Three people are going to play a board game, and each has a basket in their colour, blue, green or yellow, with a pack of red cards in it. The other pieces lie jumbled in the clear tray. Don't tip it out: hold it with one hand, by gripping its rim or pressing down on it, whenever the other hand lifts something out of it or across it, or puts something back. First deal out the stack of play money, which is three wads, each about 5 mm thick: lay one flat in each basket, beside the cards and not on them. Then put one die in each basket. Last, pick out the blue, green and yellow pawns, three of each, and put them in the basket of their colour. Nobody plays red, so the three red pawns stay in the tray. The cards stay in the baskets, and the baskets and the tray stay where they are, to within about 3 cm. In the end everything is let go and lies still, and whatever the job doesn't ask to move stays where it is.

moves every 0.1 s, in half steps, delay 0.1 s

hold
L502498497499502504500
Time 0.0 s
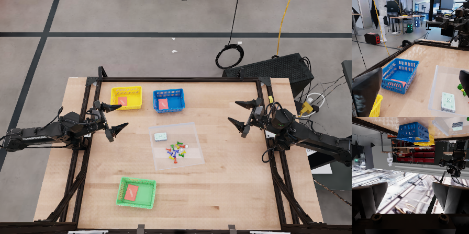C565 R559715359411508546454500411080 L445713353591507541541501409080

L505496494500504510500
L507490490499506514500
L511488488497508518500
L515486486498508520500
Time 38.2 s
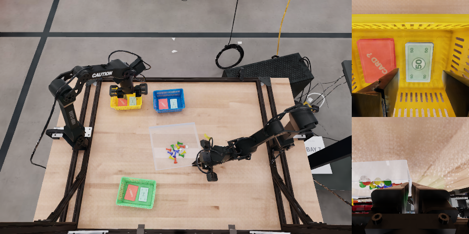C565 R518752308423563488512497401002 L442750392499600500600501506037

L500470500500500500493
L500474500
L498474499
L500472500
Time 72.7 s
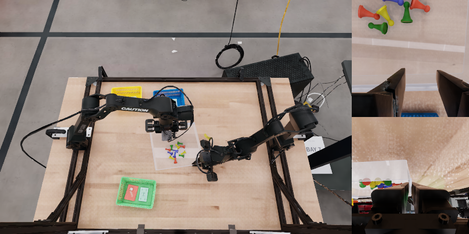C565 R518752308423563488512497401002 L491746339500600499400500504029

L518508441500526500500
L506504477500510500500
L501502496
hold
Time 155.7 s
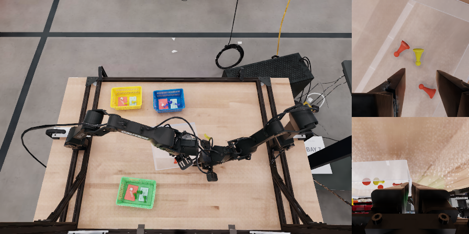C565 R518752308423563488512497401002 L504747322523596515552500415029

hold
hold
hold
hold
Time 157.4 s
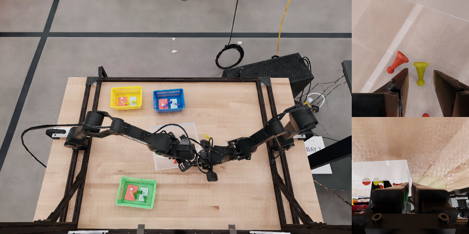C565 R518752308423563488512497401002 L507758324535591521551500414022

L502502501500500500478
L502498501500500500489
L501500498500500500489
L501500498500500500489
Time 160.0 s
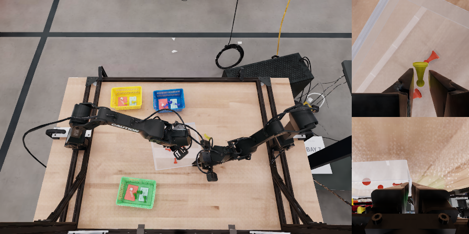C565 R518752308423563488512497401002 L497743339527594523564501423012

L430490652488458513490
L410488652485454514490
L394488646483452513490
L383486635483452510490
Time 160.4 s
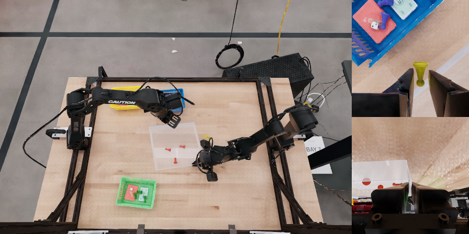C565 R518752308423563488512497401002 L480741370511597520585501447012

L374486616483454510490
L372486598483454507490
L375486580482454504490
L385486560482458502490
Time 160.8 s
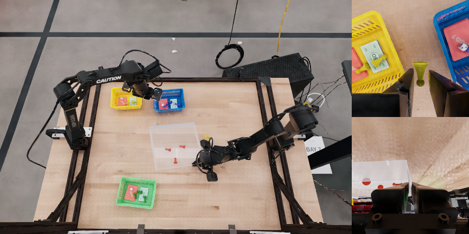C565 R518752308423563488512497401002 L455737390501599510597501477011

L398488542484464501490
L416490528487472501490
L438492517490480500490
L464494509494488501490
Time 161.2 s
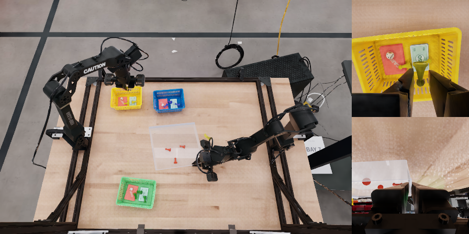C565 R518752308423563488512497401002 L438735397499600501600501498011

L486498502
hold
hold
hold
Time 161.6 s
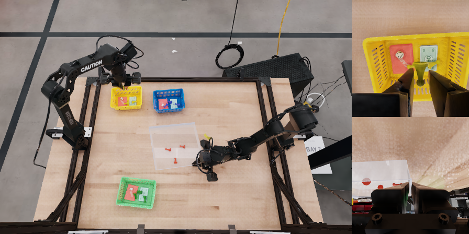C565 R518752308423563488512497401002 L436735397499600500600501500011

hold
L501512498
L501524498
L500530500
L500532500
L500530500
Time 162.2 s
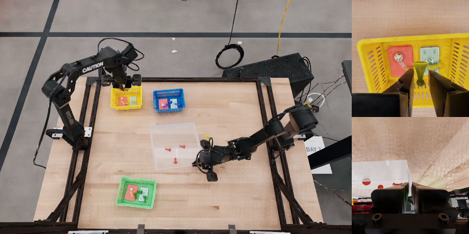C565 R518752308423563488512497401002 L436740397499600500600501500011

L500526500
L500528500
L500528500
L500530500
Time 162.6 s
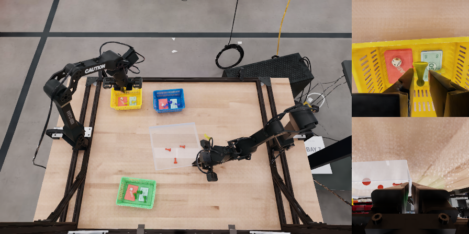C565 R518752308423563488512497401002 L436745397499600500600501500011

L500530500
L500532500
L500532500
L498528499
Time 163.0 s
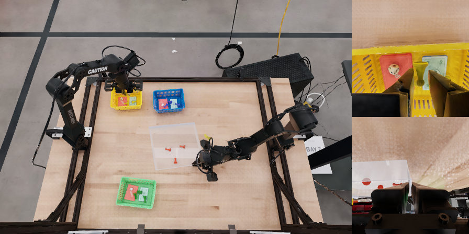C565 R518752308423563488512497401002 L436751397499600500600501500011

L500520500
L500514500
R500500500500500500514 L500508500500500500514
R500500500500500500514 L500502500500500500507
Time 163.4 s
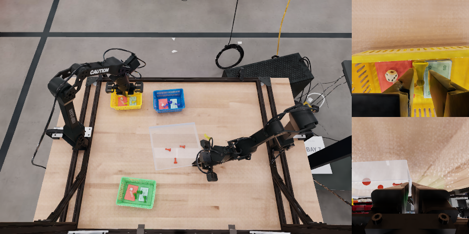C565 R518752308423563488512497401004 L436754397499600500600501500012

R500500500500500500511 L498500499500500500505
hold
hold
hold
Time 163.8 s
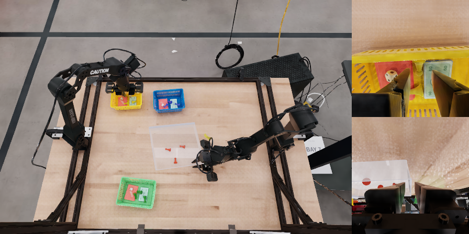C565 R518752308423563488512496401015 L436754397499600500600501500019

hold
R502488501 L498490499
R503478500 L500476500
R504472498 L500468500
R503472500 L500470500
R507474500499500502524 L500470500500500500511
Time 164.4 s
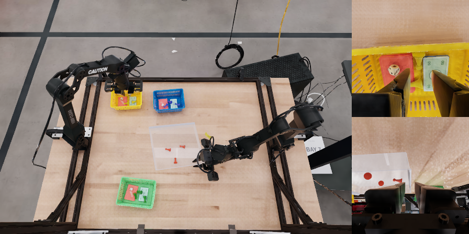C565 R518748308423563488512496401015 L436749397499600500600501500019

R509476501499500502524 L502470501500500500511
R512480504500500500515 L500470500500500500507
R512480501 L500470500
R512480501 L500468500
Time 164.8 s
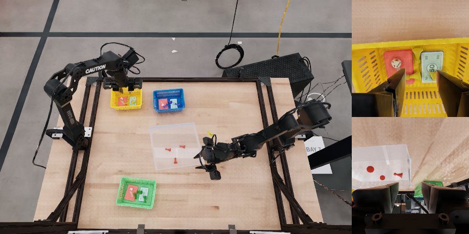C565 R520743309423563488512496401039 L436743397499600500600501500029

R512480501 L500468500
R513480502 L500470500
R512482504 L500472500
R506490502 L500484500
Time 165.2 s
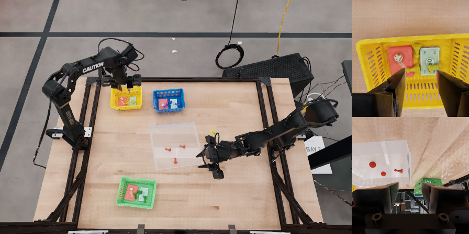C565 R523739309423563488512496401039 L436738397499600500600501500029

L500496500
hold
hold
hold
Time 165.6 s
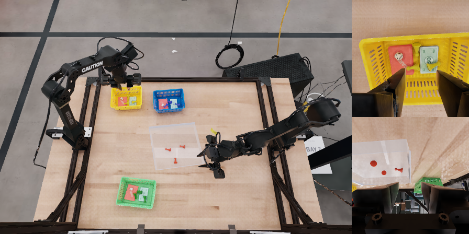C565 R523739309423563488512496401039 L436737397499600500600501500029

hold
hold
hold
hold
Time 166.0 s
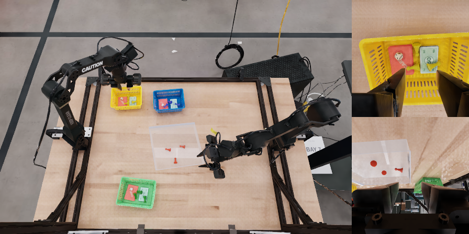C565 R523739309423563488512496401039 L436737397499600500600501500029

hold
hold
hold
hold
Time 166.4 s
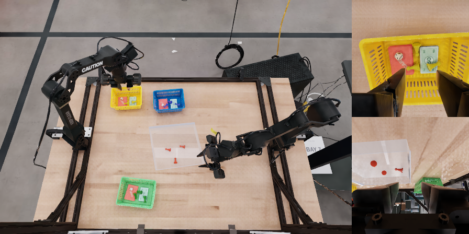C565 R523739309423563488512496401039 L436737397499600500600501500029

hold
hold
hold
hold
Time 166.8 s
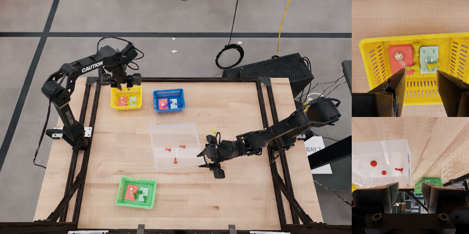C565 R523739309423563488512496401039 L436737397499600500600501500029

done
